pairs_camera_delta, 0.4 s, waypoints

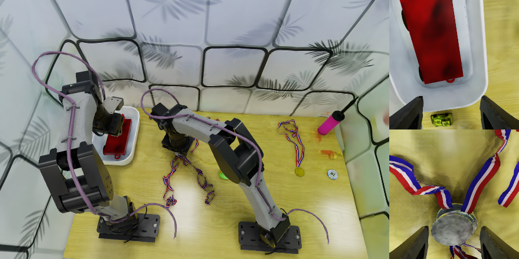R -61 83 930, -1 49 87, 91 36 -19, 45. L -282 4 817, 2 38 93, 98 19 -10, 51. Camera 879, 2 -49 -87

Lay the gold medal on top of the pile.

R: position x=+3 y=-14 z=-24 rotation rx=+0.2 ry=-0.1 rz=+0.2 grip=-1 | L: position x=+0 y=+0 z=+0 grip=+1
